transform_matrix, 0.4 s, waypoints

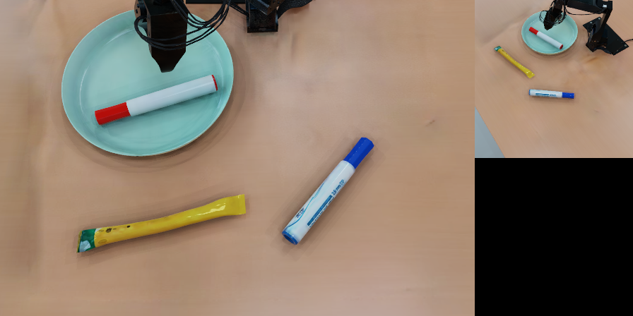R 93 -97 87, 21 -20 -96, -93 -34 -14, 30. Camera 327 -23 396, -38 -2 -93, 3 100 -4
matrix: 0.298 -0.931 0.212 0.093 -0.919 -0.339 -0.198 -0.097 0.257 -0.136 -0.957 0.087; gripper: 0.030

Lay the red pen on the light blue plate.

done
